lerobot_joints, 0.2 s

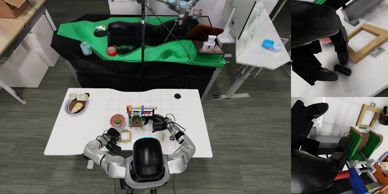R joints -31 -41 41 13 0 -7 16, 294 -39 122, -35 58 -74, 76 64 14, 61, tips -10 50 129, -4 123 127, -44 50 62. L joints -49 60 -105 21 18 -4 31, 254 220 13, -10 17 -98, -55 81 20, 24, tips -15 -71 126, -13 -104 124, -52 -47 58. Camera -146 11 1138, 57 -3 -82, -7 -100 -1
{"right_j1.pos": -31.5, "right_j2.pos": -41.1, "right_j3.pos": 41.0, "right_j4.pos": 13.2, "right_j5.pos": -0.4, "right_j6.pos": -6.8, "right_j7.pos": 15.7, "right_grip.pos": 60, "right_thumb_x.pos": -10.0, "right_thumb_y.pos": 50.3, "right_thumb_z.pos": 129.3, "right_index_x.pos": -3.8, "right_index_y.pos": 122.9, "right_index_z.pos": 127.5, "right_middle_x.pos": -43.7, "right_middle_y.pos": 50.4, "right_middle_z.pos": 62.0, "left_j1.pos": -49.2, "left_j2.pos": 59.9, "left_j3.pos": -105.1, "left_j4.pos": 21.4, "left_j5.pos": 18.1, "left_j6.pos": -4.2, "left_j7.pos": 31.1, "left_grip.pos": 24, "left_thumb_x.pos": -14.5, "left_thumb_y.pos": -71.2, "left_thumb_z.pos": 125.5, "left_index_x.pos": -13.4, "left_index_y.pos": -104.2, "left_index_z.pos": 124.5, "left_middle_x.pos": -51.6, "left_middle_y.pos": -47.3, "left_middle_z.pos": 58.4}

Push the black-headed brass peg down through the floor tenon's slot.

{"right_j1.pos": -31.5, "right_j2.pos": -41.1, "right_j3.pos": 41.0, "right_j4.pos": 13.2, "right_j5.pos": -0.4, "right_j6.pos": -6.8, "right_j7.pos": 15.7, "right_grip.pos": 66, "right_thumb_x.pos": -9.9, "right_thumb_y.pos": 51.1, "right_thumb_z.pos": 129.3, "right_index_x.pos": -3.8, "right_index_y.pos": 122.9, "right_index_z.pos": 127.5, "right_middle_x.pos": -43.7, "right_middle_y.pos": 50.4, "right_middle_z.pos": 62.0, "left_j1.pos": -49.3, "left_j2.pos": 59.7, "left_j3.pos": -105.3, "left_j4.pos": 21.4, "left_j5.pos": 18.0, "left_j6.pos": -4.1, "left_j7.pos": 30.7, "left_grip.pos": 0, "left_thumb_x.pos": -14.1, "left_thumb_y.pos": -74.7, "left_thumb_z.pos": 124.7, "left_index_x.pos": -12.6, "left_index_y.pos": -101.9, "left_index_z.pos": 123.9, "left_middle_x.pos": -51.6, "left_middle_y.pos": -47.3, "left_middle_z.pos": 58.4}
